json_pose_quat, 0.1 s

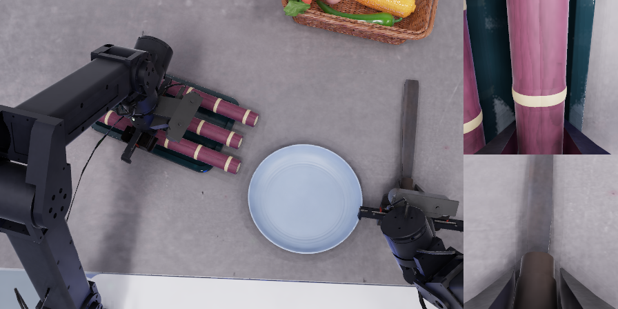R 250 -224 13, 83 -8 -55, -11 -99 -2, 30. L 344 237 20, 0 6 -100, -93 36 2, 28. Camera -13 11 852, 36 9 -93, 5 -100 -7
{"right": {"position": [0.250, -0.224, 0.013], "rotation": [0.019, 0.879, -0.053, 0.473], "gripper": 0.030}, "left": {"position": [0.344, 0.237, 0.020], "rotation": [0.019, -0.565, 0.825, 0.024], "gripper": 0.028}}

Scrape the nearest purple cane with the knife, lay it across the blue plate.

{"right": {"position": [0.247, -0.224, 0.012], "rotation": [0.019, 0.882, -0.050, 0.468], "gripper": 0.000}, "left": {"position": [0.346, 0.238, 0.019], "rotation": [0.024, -0.569, 0.822, 0.025], "gripper": 0.000}}
